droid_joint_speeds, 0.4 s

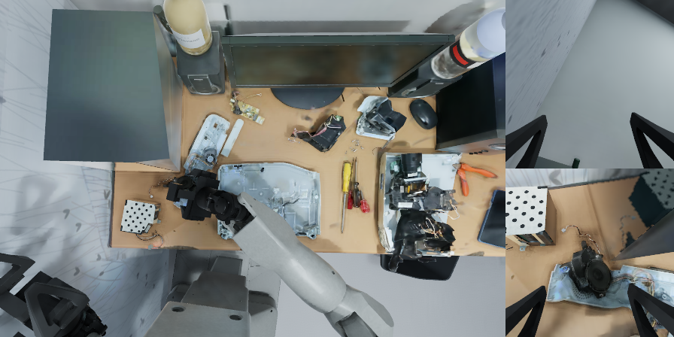R joints -12 -27 52 112 5 -46 43, 371 119 89, 8 68 -73, 99 -11 0, 88. L joints -50 -7 -2 -159 22 -26 11, 257 231 556, 68 11 73, -19 -93 31, 90. Camera 411 -58 957, 5 1 -100, 13 -99 0

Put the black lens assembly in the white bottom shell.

[0.02, 0.01, 0.01, -0.04, 0.01, 0.03, -0.01, 0.01, 0.00, 0.00, 0.00, 0.00, 0.00, 0.00, 0.00, 0.01]
